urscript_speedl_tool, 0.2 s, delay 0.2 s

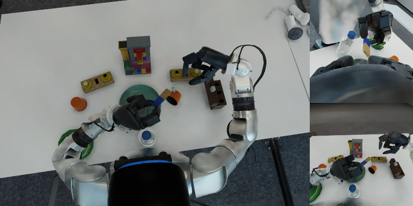R 99 488 225, -68 40 -61, -73 -43 53, 22, tips -23 66 121, -22 102 122, -53 48 55. L 0 525 152, 78 33 53, 62 -51 -59, 20, tips 23 67 121, 28 104 118, 58 47 55. Camera 725, 0 96 29, 100 0 0

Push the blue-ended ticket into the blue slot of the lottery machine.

speedl(in_tool([-0.166, 0.015, -0.010, -0.09, -0.75, 1.04]), a=5) # right
rq_move(176) # right
set_thumb([0.000, 0.000, 0.000]) # right
set_index([0.000, 0.000, 0.000]) # right
set_middle([0.000, 0.000, 0.000]) # right
speedl(in_tool([-0.003, -0.195, 0.125, 0.93, -0.23, 0.14]), a=5) # left
rq_move(255) # left
set_thumb([0.000, 0.000, 0.000]) # left
set_index([0.000, 0.000, 0.000]) # left
set_middle([0.000, 0.000, 0.000]) # left
